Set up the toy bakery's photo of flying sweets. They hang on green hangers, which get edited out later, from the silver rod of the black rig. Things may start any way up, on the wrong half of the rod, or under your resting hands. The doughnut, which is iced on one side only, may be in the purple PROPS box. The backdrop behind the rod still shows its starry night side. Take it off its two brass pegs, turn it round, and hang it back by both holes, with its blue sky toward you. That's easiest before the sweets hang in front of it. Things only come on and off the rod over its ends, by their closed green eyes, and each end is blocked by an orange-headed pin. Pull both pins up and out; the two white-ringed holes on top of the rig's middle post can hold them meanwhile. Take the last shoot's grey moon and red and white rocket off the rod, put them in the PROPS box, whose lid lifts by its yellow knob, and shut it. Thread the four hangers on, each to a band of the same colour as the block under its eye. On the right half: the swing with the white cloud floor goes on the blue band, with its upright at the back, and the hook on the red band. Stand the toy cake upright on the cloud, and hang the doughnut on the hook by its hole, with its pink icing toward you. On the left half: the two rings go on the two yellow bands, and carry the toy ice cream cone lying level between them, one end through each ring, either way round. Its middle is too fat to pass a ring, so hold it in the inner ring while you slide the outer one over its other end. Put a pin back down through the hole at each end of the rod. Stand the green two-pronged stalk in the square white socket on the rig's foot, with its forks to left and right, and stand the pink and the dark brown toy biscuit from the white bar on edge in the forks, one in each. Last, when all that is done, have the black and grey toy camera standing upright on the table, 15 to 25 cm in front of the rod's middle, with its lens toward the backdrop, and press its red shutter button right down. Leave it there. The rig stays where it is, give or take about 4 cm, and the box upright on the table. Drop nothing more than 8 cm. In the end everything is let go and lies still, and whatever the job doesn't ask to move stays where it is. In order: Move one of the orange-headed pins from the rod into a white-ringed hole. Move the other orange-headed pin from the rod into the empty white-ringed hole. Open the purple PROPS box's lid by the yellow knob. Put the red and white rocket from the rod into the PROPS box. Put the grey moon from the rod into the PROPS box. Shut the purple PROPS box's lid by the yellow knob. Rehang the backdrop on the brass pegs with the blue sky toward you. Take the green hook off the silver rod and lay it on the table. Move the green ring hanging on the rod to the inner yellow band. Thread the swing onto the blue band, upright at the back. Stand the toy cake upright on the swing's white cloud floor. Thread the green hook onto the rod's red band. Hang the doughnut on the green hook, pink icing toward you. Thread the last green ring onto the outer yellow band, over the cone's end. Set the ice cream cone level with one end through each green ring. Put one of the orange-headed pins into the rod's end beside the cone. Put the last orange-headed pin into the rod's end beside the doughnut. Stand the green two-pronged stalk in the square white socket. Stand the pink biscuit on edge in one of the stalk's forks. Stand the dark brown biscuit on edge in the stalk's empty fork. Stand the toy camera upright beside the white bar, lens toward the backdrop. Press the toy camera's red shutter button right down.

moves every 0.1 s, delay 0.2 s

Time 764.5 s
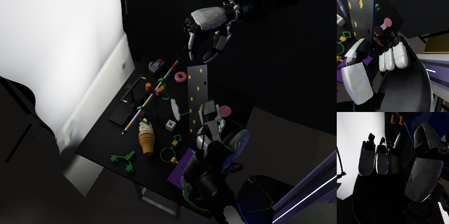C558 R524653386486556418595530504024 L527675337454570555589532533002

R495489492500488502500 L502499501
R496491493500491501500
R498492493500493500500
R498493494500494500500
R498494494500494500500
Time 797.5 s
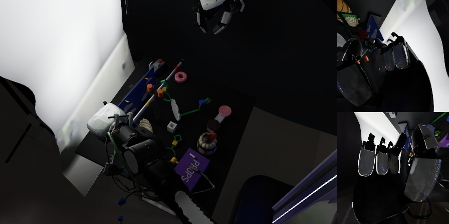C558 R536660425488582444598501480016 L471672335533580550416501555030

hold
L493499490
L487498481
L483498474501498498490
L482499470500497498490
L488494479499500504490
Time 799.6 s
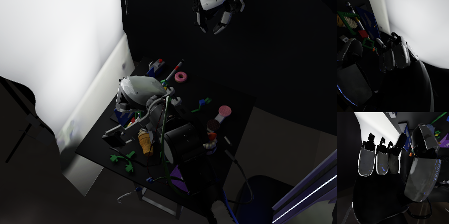C558 R536660425488582444598501480016 L482649334493598521456478587030

L525506517494508504490
L525507517495508504490
L528509519494507504490
L534512522493509505490
L526507518496508504490
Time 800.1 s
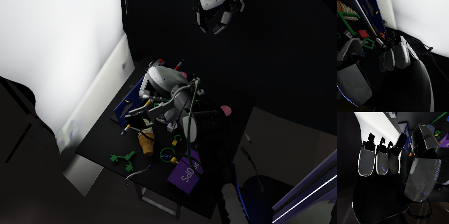C558 R536660425488582444598501480016 L494652341488599512467485593030

L525508518496507504490
L526511520495507505490
L531514524494509506490
L526508519496508504490
L523509520496507505490
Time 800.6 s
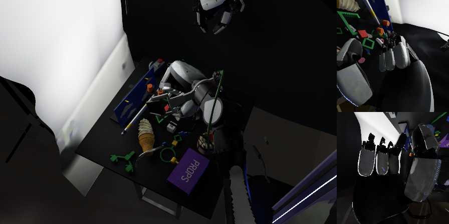C558 R536660425488582444598501480016 L505657349482598505477491597030

L522513523496506506490
L527518528495508507490
L522512521496507504490
L519512523497506505490
L516515527497505507490
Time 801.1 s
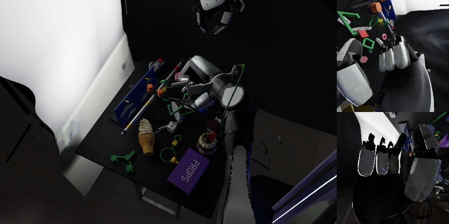C558 R536660425488582444598501480016 L515663358474596500487496599030

L518520532496506508490
L522521535497506507490
L522521535498506507490
L521521535498506508490
L516514524498504505490
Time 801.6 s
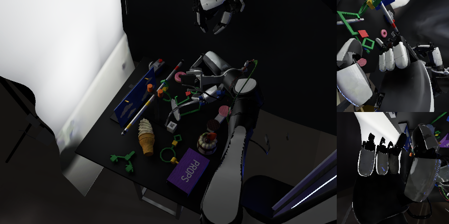C558 R536660425488582444598501480016 L521671371462593498494500600030

L516514524499504504490
L516516528500503506490
L518521532500503508490
L518515523500503504490
L519515523500504505490
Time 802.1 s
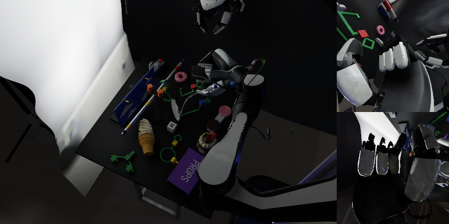C558 R536660425488582444598501480016 L526679382451587499499501600030

L516517526500503508490
L519523529500503509490
L518517521500502504490
L517519519500502506490
L513523521501502510490
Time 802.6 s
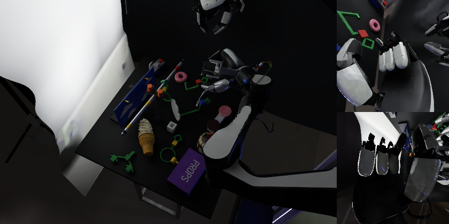C558 R536660425488582444598501480016 L533687393442581501503501600030

L515531522500502511490
L515523515499502506490
L513519512500502504490
L508517510501502505490
L506520507500502506490
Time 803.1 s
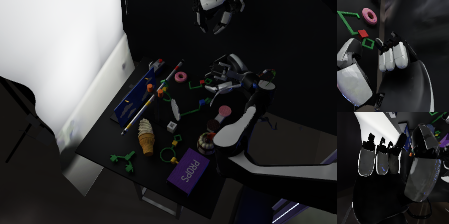C558 R536660425488582444598501480016 L537697401431573502505501600030

L507517505499501504490
L506513504
L505509504
L503508503
L503506501
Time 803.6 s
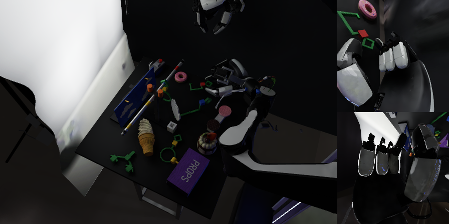C558 R536660425488582444598501480016 L538704403426568503506502600030

L502505501
L502505502
L503507502
L503507501
L503504502
